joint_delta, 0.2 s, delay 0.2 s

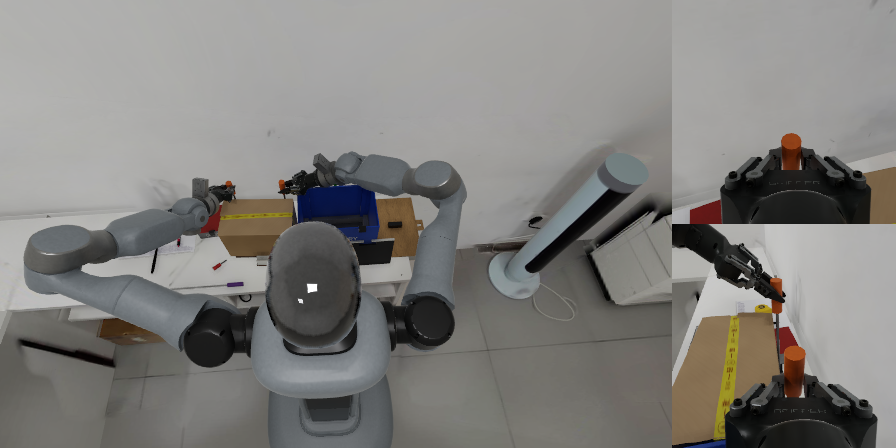R joints -154 -74 86 68 88 2 -30, 587 145 245, 13 84 -53, 99 -16 0, 21. L joints 114 26 -44 -108 -110 -1 -15, 596 323 264, 78 -17 -61, -22 -98 -1, 21. Camera -182 -24 1323, 49 -2 -87, -4 -100 0

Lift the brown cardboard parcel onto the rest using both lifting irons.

R501498499501501501501523 L498499502502504501507523
